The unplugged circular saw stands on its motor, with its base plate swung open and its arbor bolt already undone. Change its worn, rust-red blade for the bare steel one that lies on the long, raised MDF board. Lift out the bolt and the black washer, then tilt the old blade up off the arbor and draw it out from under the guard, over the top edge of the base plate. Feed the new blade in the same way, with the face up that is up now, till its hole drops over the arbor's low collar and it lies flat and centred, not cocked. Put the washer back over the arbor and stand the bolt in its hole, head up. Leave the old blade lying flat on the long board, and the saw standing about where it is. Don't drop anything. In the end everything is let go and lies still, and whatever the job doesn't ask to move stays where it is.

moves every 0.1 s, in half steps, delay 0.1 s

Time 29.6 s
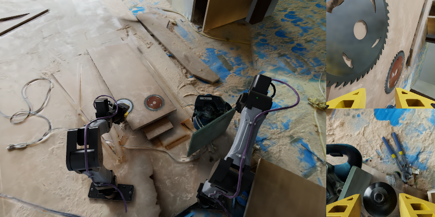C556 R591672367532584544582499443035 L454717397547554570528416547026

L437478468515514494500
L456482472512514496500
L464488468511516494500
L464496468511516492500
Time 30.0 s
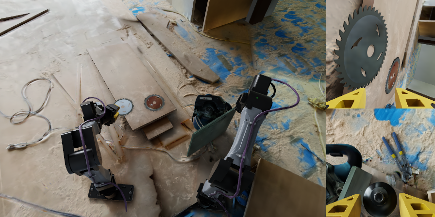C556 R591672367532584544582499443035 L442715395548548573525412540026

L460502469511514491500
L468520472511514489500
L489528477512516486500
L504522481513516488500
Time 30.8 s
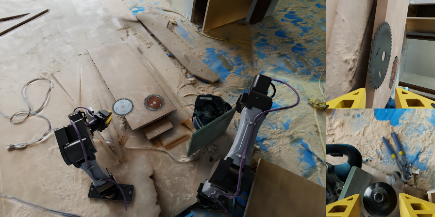C556 R591672367532584544582499443035 L432720391555534576519406528026

L510506499509506491500
L510506499509506491500
L510508497507504491500
L511514494505504491500
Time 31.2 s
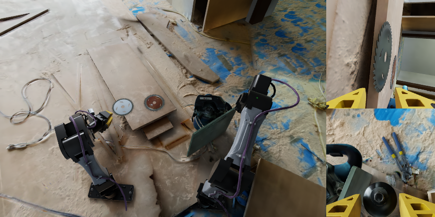C556 R591672367532584544582499443035 L433722392556529578518404523026

L511508494503504492500
L508500497501504494500
L507498495499504494500
L509500495497504494500
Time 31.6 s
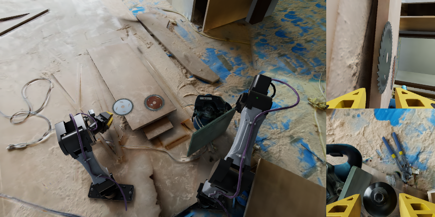C556 R591672367532584544582499443035 L433724392556526579516403520026

L509504493495504495500
L509504493495504495500
L509506493495504495500
L507506493495504495500
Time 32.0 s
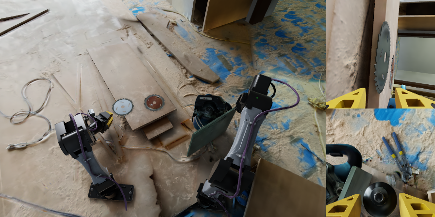C556 R591672367532584544582499443035 L433723392557525578516403519026

L505508493496502497500
L503508496494500497500
L501508496494500497500
L502506498
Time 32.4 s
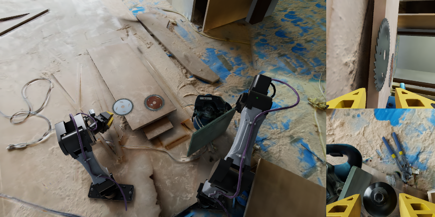C556 R591672367532584544582499443035 L434723392558524577515403519026

hold
hold
hold
hold
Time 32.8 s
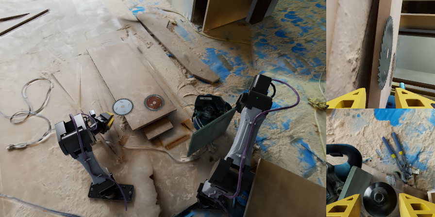C556 R591672367532584544582499443035 L434724391559525577513403522026

hold
L503500508
L508504511
L511506521
L512508531
L517500540507500505500
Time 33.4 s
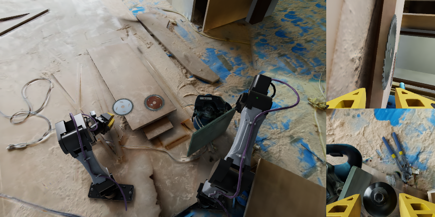C556 R591672367532584544582499443035 L435726391560526576512404524026

L514492547509498507500
L509486553511494509500
L509484553511494509500
L504486548509492509500
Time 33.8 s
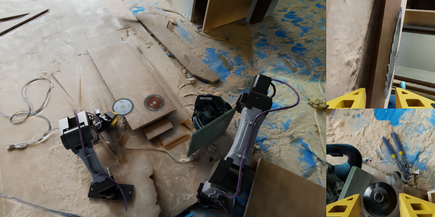C556 R591672367532584544582499443035 L439727395562526574512404524026

L502486544509492507500
L496486535509492507500
L494488529509492507500
L489482524509492507500
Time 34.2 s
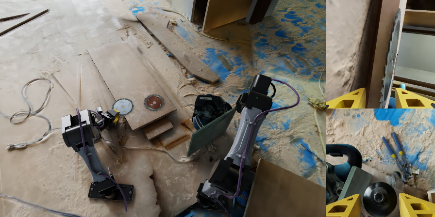C556 R591672367532584544582499443035 L441727397562526574512404524026

L487476522509492507500
L486466520509492507491
L486456518509492507492
L486446516509494507487
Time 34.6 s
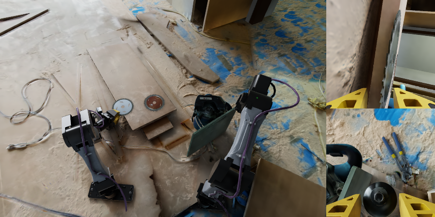C556 R591672367532584544582499443035 L441727398561526574511404525020

L486438514509494507492
L488448514509494507493
L488458516509494507500
L486468516509494507493
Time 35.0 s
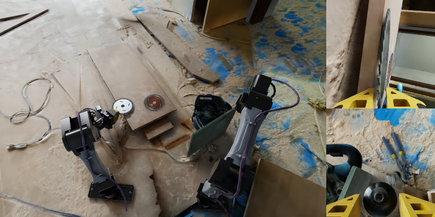C556 R591672367532584544582499443035 L441723397561526575512404525006

L486470516509494507500
L486470516509494507500
L486478514507494507500
L487486512505494505498
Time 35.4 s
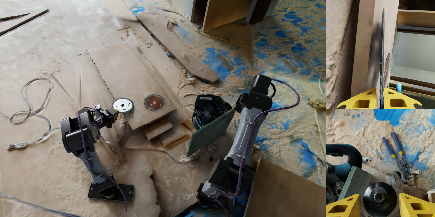C556 R591672367532584544582499443035 L441720398561525575513403522002

L489494509503494504499
L491494507503494504499
L491494507503494504499
L493494507
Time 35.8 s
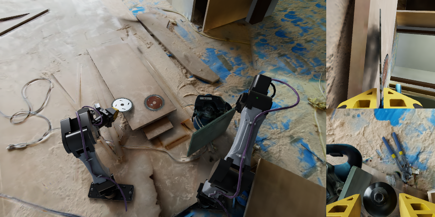C556 R591672367532584544582499443035 L440719399561525576513403521002

L495496505
L498496502
L500496502
hold
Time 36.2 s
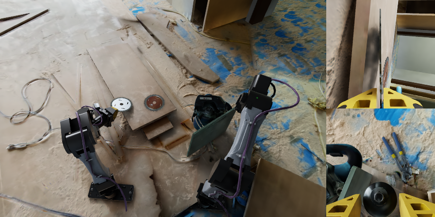C556 R591672367532584544582499443035 L440719399559525577514403521002

hold
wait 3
L502482500
L504468497500502502499
L515440494
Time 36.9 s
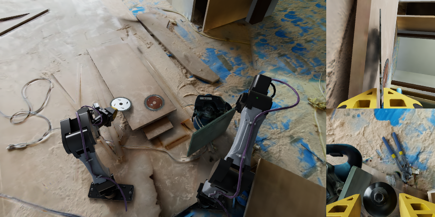C556 R591672367532584544582499443035 L439719399558526578514403522002

L529420490498508500499
L561414486496514497499
L592422482489520493499
L626436475483524490499
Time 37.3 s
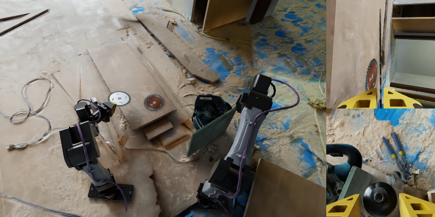C556 R591672367532584544582499443035 L439707399555525580516403519002

L636442472480524486499
L634442472480522486499
L630438473480520488499
L611444473483518490499
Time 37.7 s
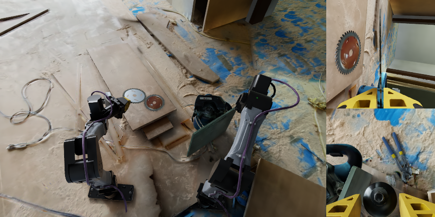C556 R591672367532584544582499443035 L463694396566527570516404522002

L595450473485514490499
L581460473485512492499
L556476479487508494499
L559472474491510493499
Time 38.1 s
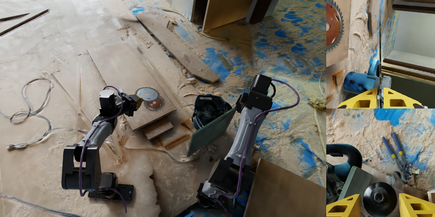C556 R591672367532584544582499443035 L476687393572528564514404526002

L564466467493512493499
L579456459493516493499
L562458468497514494499
L558460464497514492499
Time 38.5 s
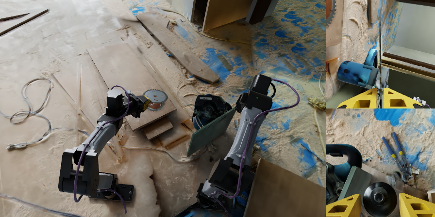C556 R591672367532584544582499443035 L486684388575529559513406530002

L561466458495514493499
L576464448493516493499
L559466458495514493499
L555462456497512492499
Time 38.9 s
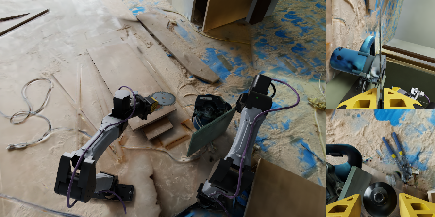C556 R591672367532584544582499443035 L497679381580529553512406532002

L554464451497512492499
L569462439495514491499
L558466448497514492499
L554468451495512493499
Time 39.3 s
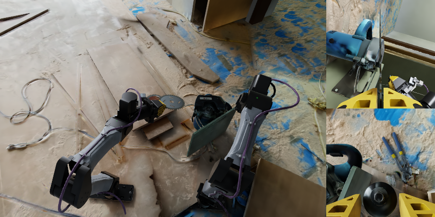C556 R591672367532584544582499443035 L505676374584527547511407534002

L554468451495512493499
L566464437495514491499
L554464449499512490499
L552468451498510488499
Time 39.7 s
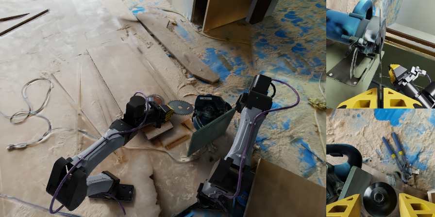C556 R591672367532584544582499443035 L513674367586528542512408537002

L556474450496510488499
L562474448498512486499
L564484449498512484499
L560492462500508482499
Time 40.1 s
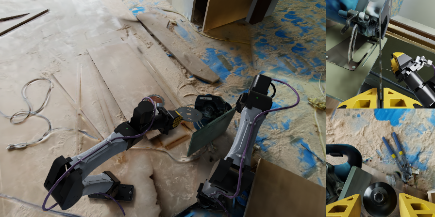C556 R591672367532584544582499443035 L521674358589528536512409540002

L551500473500506484499
L549518488498504488499
L546524500499502490499
L538520501501502492499
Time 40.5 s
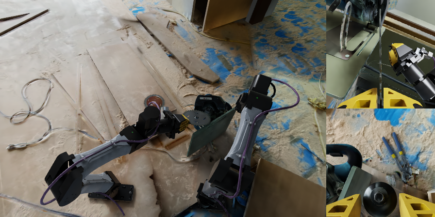C556 R591672367532584544582499443035 L529673353592522533507409542002

L535514504503504494499
L529508506503504494499
L529508506503504494499
L529504504503506494499
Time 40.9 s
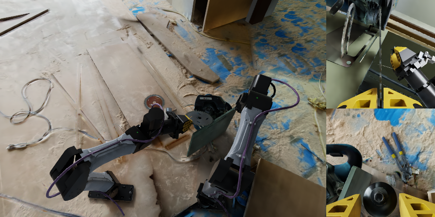C556 R591672367532584544582499443035 L532676355591522534506410543002

L529500504505506493499
L529496504505506493499
L529494504507506493499
L529490504507506493499
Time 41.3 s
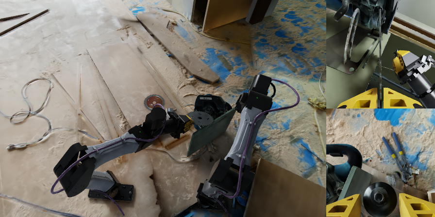C556 R591672367532584544582499443035 L533679356591523534506410544002

L526486501507506493499
L524484499507506493499
L522484497507506493499
L522484497507508493499
